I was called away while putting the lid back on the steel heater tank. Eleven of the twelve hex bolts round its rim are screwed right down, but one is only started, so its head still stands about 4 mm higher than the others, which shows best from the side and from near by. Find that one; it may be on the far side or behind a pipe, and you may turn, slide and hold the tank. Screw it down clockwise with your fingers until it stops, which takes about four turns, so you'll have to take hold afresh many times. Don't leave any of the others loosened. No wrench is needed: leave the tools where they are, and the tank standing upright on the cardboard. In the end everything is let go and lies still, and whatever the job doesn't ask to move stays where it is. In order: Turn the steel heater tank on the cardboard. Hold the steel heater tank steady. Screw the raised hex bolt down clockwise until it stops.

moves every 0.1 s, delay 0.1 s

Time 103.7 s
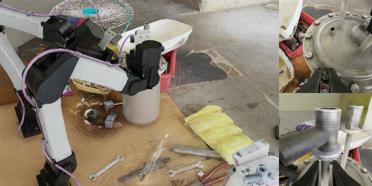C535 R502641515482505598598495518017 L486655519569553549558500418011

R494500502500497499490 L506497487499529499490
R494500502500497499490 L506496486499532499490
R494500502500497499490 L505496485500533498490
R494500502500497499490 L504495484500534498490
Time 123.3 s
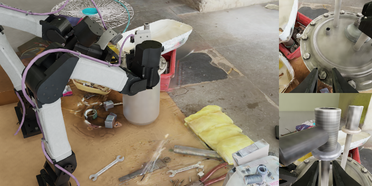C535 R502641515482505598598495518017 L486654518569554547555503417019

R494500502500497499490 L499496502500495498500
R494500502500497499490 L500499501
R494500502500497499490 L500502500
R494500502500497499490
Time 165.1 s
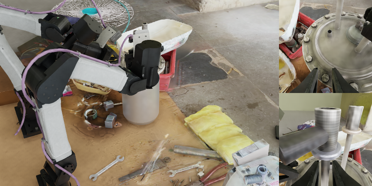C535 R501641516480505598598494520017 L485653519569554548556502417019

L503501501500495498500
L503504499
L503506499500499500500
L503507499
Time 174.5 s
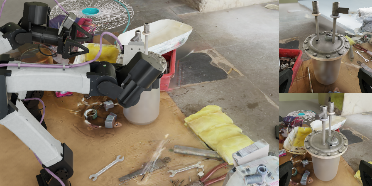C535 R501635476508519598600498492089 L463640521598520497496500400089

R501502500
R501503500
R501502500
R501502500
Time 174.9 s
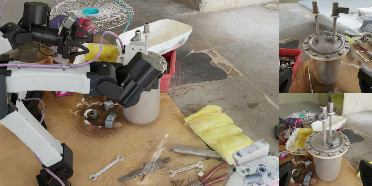C535 R501634477508518598600501492089 L463640521598520497496500400089

R501502500
R501502500
R501502500
R501502500
R501502500
R501502500
R501502500
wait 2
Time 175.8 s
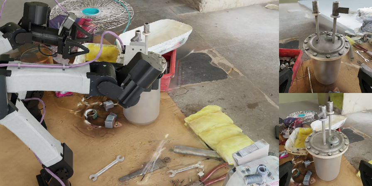C535 R501635476509519598600502491089 L463640521598520497496500400089

hold
hold
hold
hold
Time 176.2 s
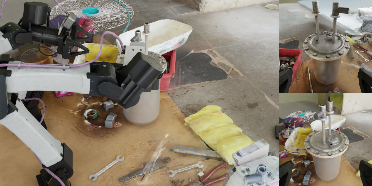C535 R501635476509519598600501491089 L463640521598520497496500400089

hold
hold
hold
hold
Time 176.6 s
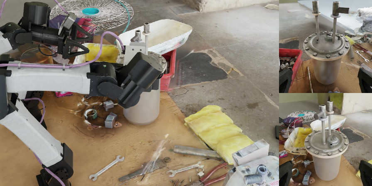C535 R501635476509519598600501491089 L463640521598520497497500400089

hold
hold
hold
hold
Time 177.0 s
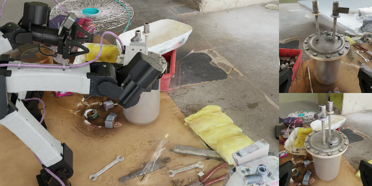C535 R501635476509519598600501491089 L463640521598520497497500400089

done
